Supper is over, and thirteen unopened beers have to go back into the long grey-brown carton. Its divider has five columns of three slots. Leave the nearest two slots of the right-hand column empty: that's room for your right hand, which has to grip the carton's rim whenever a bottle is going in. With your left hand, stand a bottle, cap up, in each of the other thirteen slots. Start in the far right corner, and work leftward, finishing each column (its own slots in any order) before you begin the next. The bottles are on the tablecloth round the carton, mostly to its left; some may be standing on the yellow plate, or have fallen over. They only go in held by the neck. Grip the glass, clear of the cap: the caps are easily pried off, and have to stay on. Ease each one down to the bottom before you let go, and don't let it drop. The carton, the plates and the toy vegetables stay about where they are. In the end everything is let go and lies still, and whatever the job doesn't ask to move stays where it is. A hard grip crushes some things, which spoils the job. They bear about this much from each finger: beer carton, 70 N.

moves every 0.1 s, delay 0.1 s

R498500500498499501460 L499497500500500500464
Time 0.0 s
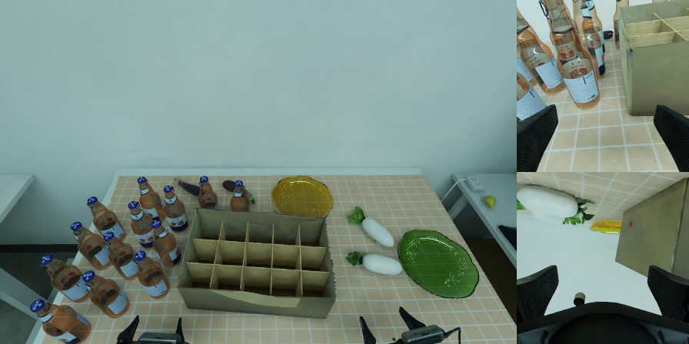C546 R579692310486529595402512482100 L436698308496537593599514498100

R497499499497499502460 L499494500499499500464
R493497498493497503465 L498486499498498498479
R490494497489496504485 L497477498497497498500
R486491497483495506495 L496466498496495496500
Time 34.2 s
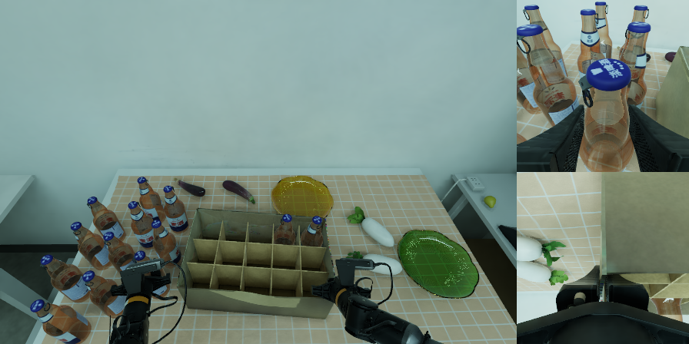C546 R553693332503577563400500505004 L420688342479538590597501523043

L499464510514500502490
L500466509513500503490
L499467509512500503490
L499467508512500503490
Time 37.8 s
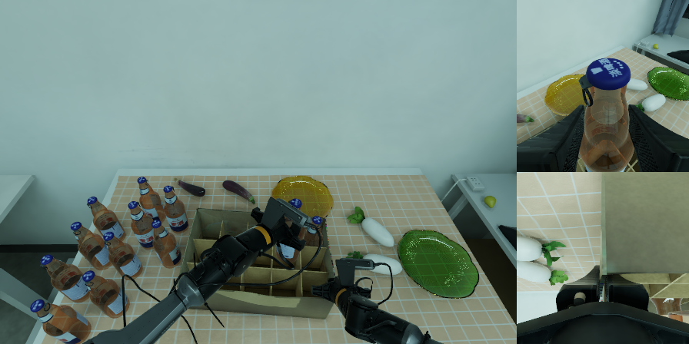C546 R553693332503577563400500505004 L523646351561542567574499433043

L498481497505500497490
L498482497504500497490
L497485498504500497490
L498488498503500498490
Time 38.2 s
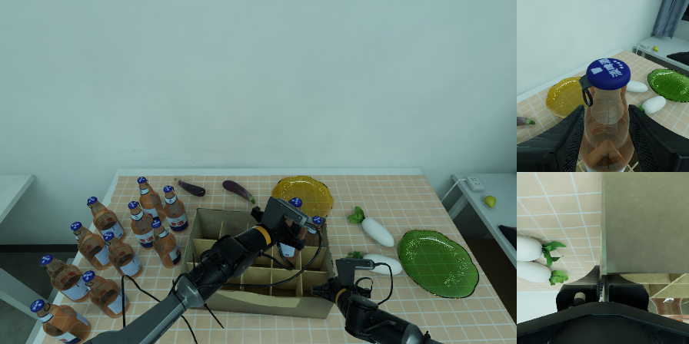C546 R553693332503577563400500505004 L523644351562540568574500433043

L499492499
L500497500
hold
hold
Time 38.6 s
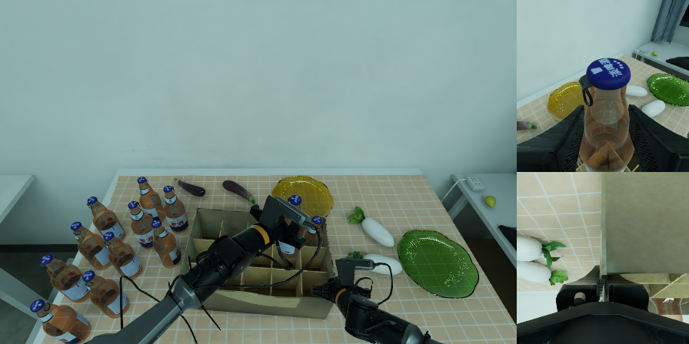C546 R553693332503577563400500505004 L522641351562537569574501433043

L499500499
L498501497
L498503497
L499505498
L499514499
L500521500
L500527500
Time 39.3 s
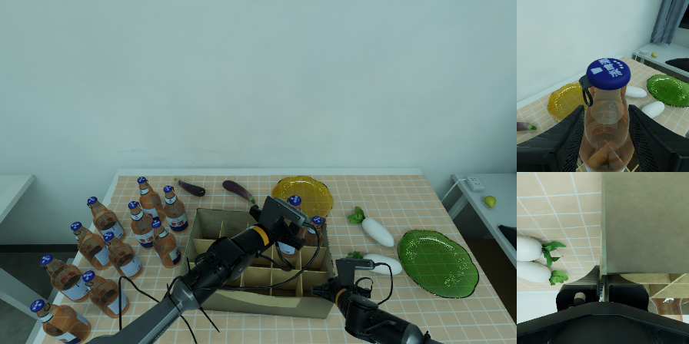C546 R553693332503577563400500505004 L522641350563536569574501433043

L500529500
L501528500
L501526501
L501527501
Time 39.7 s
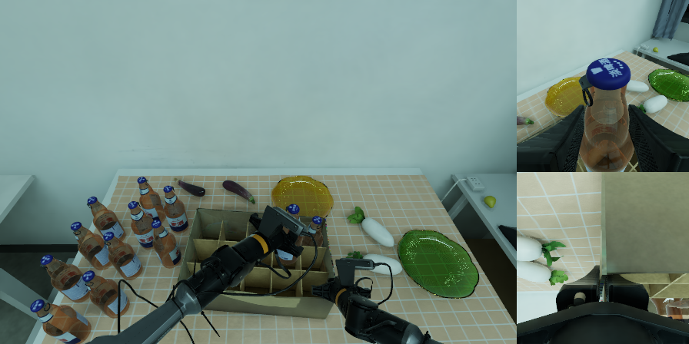C546 R553693332503577563400500505004 L522649350562537569574501433043

L501530501
L501540501
L502550502
L502559503
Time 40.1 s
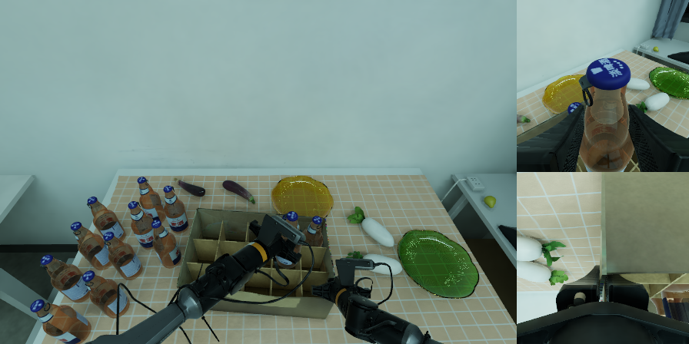C546 R553693332503577563400500505004 L522657350563535569574501432043

L501563503
L500558503
L499551502
L500539501
